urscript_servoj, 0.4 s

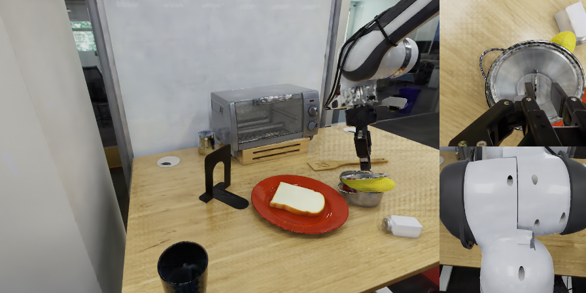R joints -24 13 3 -122 3 114 -33, 434 -152 104, -34 18 -92, -13 96 24, 26. Camera 306 533 433, 66 -63 -41, -70 -72 -3
servoj([-0.4225, 0.2286, 0.0605, -2.1323, 0.0507, 1.9851, -0.5782])
rq_move(180)

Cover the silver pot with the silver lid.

servoj([-0.4225, 0.2159, 0.0597, -2.1143, 0.0484, 1.9605, -0.5755])
rq_move(176)
